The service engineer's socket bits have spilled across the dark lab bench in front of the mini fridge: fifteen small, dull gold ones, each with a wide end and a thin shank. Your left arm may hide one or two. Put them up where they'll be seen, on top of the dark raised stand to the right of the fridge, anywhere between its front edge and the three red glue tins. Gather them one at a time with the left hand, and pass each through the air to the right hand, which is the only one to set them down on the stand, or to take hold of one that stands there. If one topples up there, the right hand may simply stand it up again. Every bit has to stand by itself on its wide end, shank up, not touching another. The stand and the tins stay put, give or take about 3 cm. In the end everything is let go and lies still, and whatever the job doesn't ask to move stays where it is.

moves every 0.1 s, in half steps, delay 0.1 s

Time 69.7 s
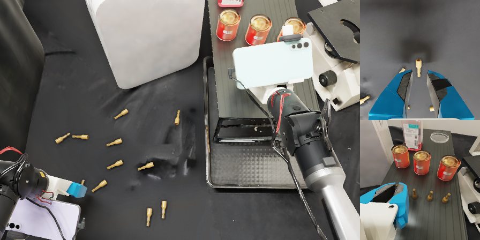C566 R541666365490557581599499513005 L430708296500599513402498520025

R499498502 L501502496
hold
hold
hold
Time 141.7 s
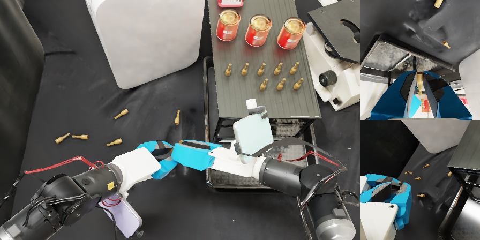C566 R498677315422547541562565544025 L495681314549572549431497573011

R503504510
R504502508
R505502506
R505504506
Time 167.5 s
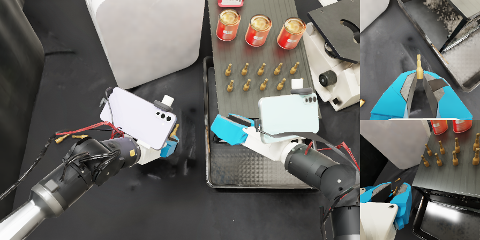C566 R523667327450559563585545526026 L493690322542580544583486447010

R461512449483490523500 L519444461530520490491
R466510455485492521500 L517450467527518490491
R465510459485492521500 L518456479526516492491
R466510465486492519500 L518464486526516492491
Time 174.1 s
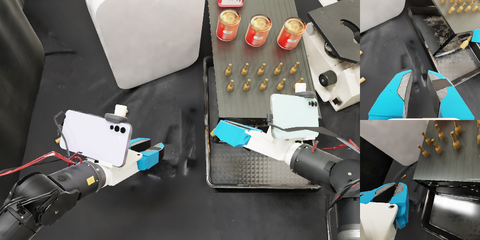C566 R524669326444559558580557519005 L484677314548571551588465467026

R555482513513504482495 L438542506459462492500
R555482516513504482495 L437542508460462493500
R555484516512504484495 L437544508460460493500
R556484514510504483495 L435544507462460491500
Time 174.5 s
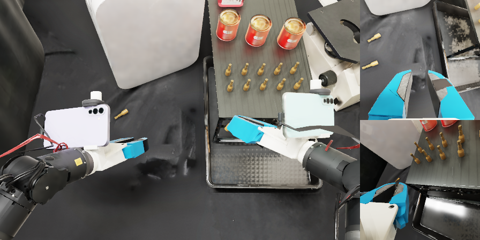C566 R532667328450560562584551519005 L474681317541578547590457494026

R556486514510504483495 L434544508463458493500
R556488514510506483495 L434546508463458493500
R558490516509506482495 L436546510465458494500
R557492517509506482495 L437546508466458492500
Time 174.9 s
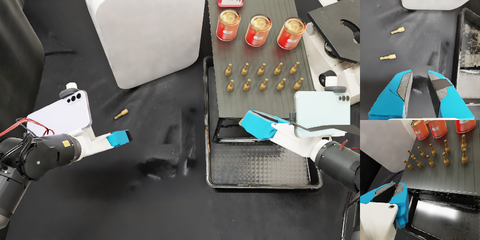C566 R540665330455560566588544519005 L463685321533584543587455521026

R559492518509506482495 L437546508466456492500
R559494518507504483495 L437546508468456493500
R563496519507506483495 L440546508468454493500
R563496519509506482495 L441546506468454496500
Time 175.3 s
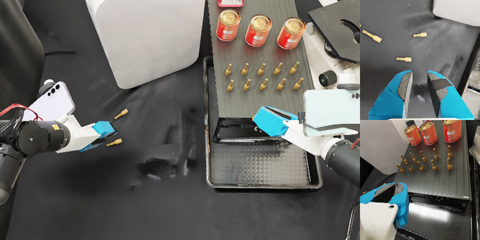C566 R547664332462560570591538518005 L454690326527589538576456548026

R560496520507506480495 L439548505470454497500
R561496522507506480495 L438548504470454497500
R567496524508508479495 L440546503471452499500
R568496526508510479495 L444546501471452499500
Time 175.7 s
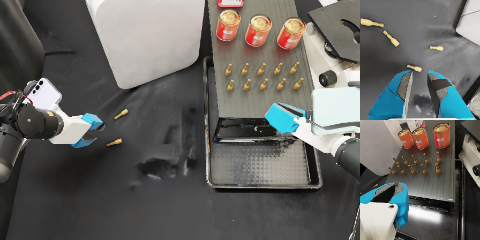C566 R554663335467561572594531517005 L445696330520592533560462570026

R568498526509510477495 L448544499472452501500
R568498526509510477495 L451542499473452503500
R567500527509510474495 L456540495474452501500
R563502526508512476495 L462538491477454501500
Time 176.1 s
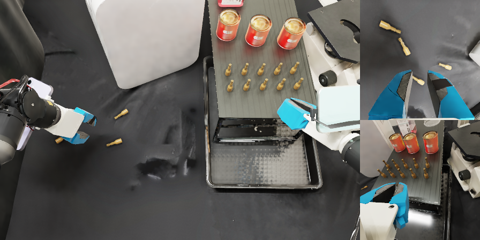C566 R562663338475560576597522514005 L439700334512596527540471587026

R552502521508510479495 L471532486482464501500
R544504518507508480495 L477528483483468503500
R535508516504506481495 L482524484483472503500
R531508515504506481495 L485522484483474503500
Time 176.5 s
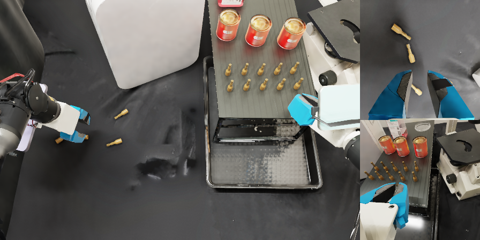C566 R569664341484559579599513510005 L435704335507597523521476595026

R532508514503508482495 L489522482483478503500
R527506510504506485495 L491520481486484502500
R526506512505508484495 L491522481486482502500
R525504513506508482495 L493522480485476504500
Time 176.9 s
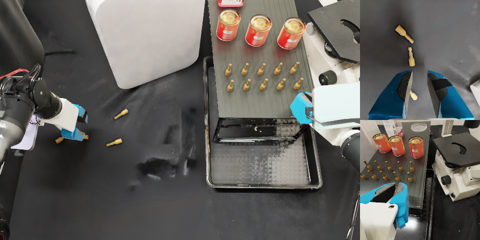C566 R571665342489559580599507508005 L433705337504598521510479597026

R523502512505508484495 L493520480485478504500
R520494507504506488495 L494518478488486503500
R516490505504504491495 L494514478490494503500
R515490504505502494495 L494512478492498501500
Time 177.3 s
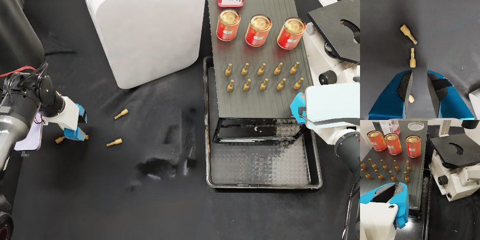C566 R572667344494559580600502506005 L433706337501598518500482598026

R515488504505502494495 L495512479492498501500
R513488502505502494495 L495512479492498501500
R510488503505502494495 L495512479492498501500
R507490500504502495495 L496510485494500501500
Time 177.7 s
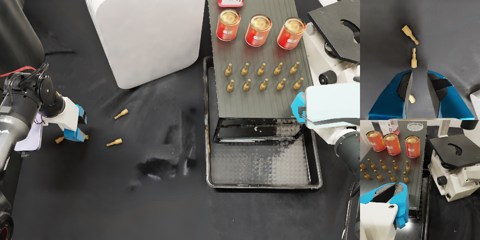C566 R573667344495558581600501505005 L433707336500599517500483599026

R506494499 L498508489
L499506494
hold
hold
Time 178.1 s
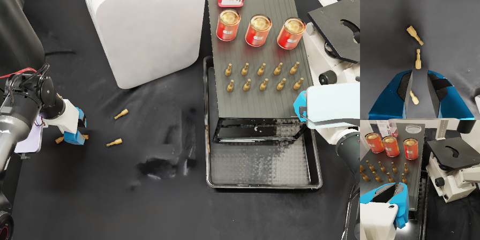C566 R574665344497557582600500505005 L432708334500599515500485599026

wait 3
R500506500 L499516502497500500500
R498512499 L499530504
R498514499 L500536507
R498512499 L498532509
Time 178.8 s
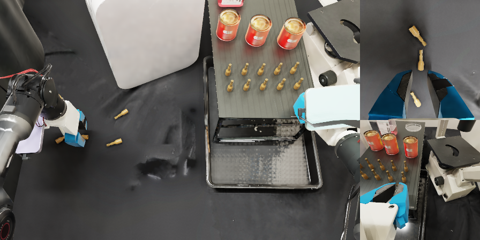C566 R574667343497558581600498505005 L432711333500599512500488599026

R499506502 L499524514503500500500
R499502502 L501520516
R496504502 L501516516
R497506500 L502516514503500500500
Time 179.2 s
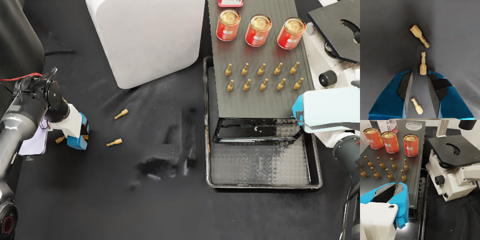C566 R574668343497558582600498505005 L432716333500599511500489599026

R497506500 L502516514
R497508500 L500514513
R497508500 L500508513
R496508499 L500504513
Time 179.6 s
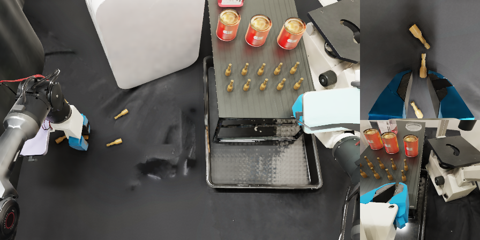C566 R574668343497557582600497505005 L432718333500599510500490599026

R496508499 L499500512
R496508499 L500498510
R496506499 L500498510
R496506499 L502498511
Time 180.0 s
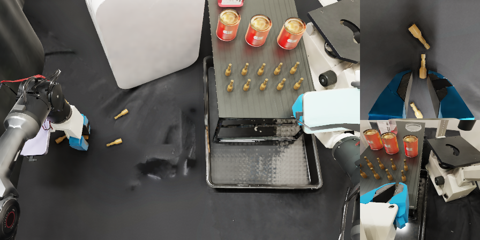C566 R574668344497557582600498505005 L432719334500599510500490599026

R497506498 L500498510
R498506499 L501498506
R498506499
R498506499
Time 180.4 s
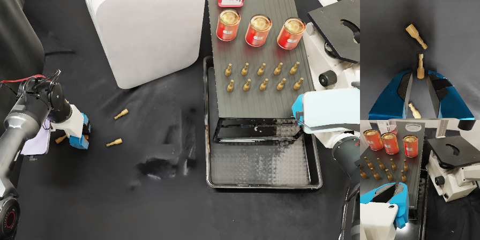C566 R574668344497557582600498505005 L432719335500599512500488599026

R498504499
R498504499
R498504499
R498504499
R498504499
R498504499
R498504499
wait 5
R498502499500498500514 L500502500497500500485
R498502499500498500514 L500504500497500500485
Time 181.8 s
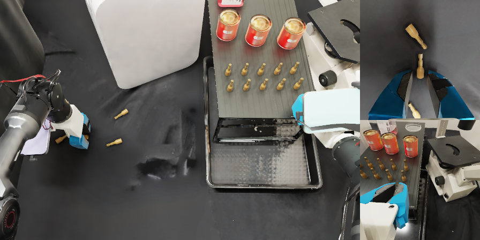C566 R574669344497557582600499505007 L432719335500599512500488599023

R500502500498498499510 L500504500500500500487
R505488506 L499502502500500500494
R511482508506504499500
R510482507507504498500
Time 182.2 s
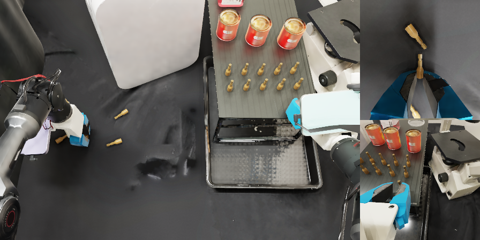C566 R572672342494559580600500507018 L432719335500599512500488599011

R510484507504502498500
R508470489 L501484498
R504460471 L500466497
R489466457498494509500 L506454495505512496490
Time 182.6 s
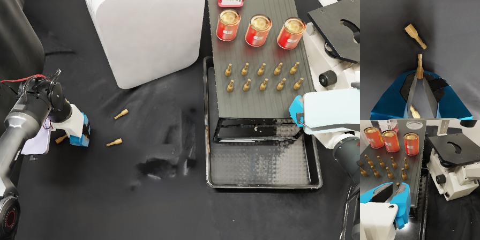C566 R574669342496558582600499506018 L432718335500599512500488599011

R476474452495486516500 L513446490512526491490
R459484455493480520509 L529440484517536487490
R442484457493476522509 L546438474519540484490
R437488464495478521500 L563440469521538485490
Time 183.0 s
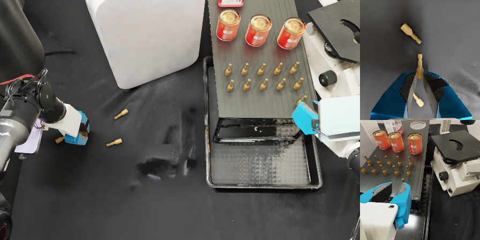C566 R572665336487559579599508510024 L434711333505598517514482597011

R438492466496480519500 L569440471522536487490
R449494475498486513500 L560450480520528490490
R449496475498486513500 L566452482520528490490
R446496472498486513500 L571452478520528490490
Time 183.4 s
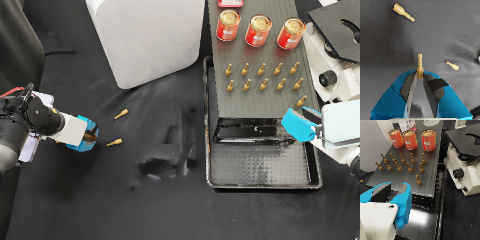C566 R565664332475560576597518518026 L443703328515596524530472591011

R452498474499488512500 L560460482516520492490
R446502472498488513500 L561460481516520492490
R440504470495488514500 L567458480519520491490
R431506469495488514500 L575454476522524491490
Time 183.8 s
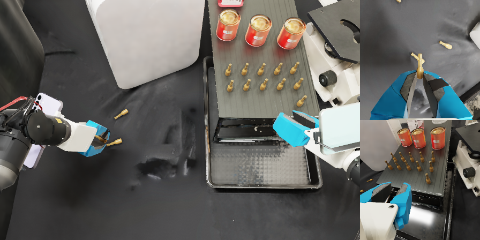C566 R559664329468559574595523523026 L452697324522593530540464584011

R427506468496490515500 L578454475522524491490
R424506468495490516500 L577454477522522491490
R424508468495488516500 L577456477522522491490
R425508470495488516500 L577456477523522492490
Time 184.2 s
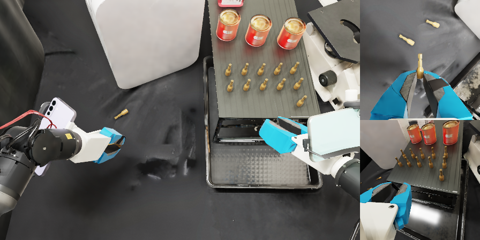C566 R550665325462558572592528526026 L463691320529589536550454573011

R425508470495488516500 L578456478523522492490
R424508471494486518500 L577458480525522493490
R424508471493486517500 L575460483525520493490
R424508471491484518500 L574462485529522494490
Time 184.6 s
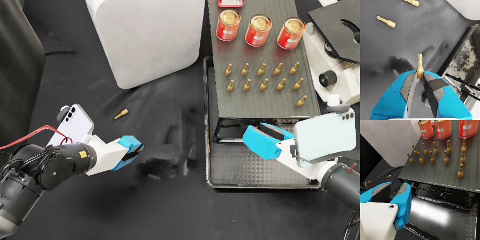C566 R540667322453557568588535531026 L476686315538583540558445559011

R427508471491484518500 L574462488532522494490
R427508471491484518500 L574466490535526493490
R426510472491484518500 L575468496538526493490
R427512474491486518500 L566476504542528494490
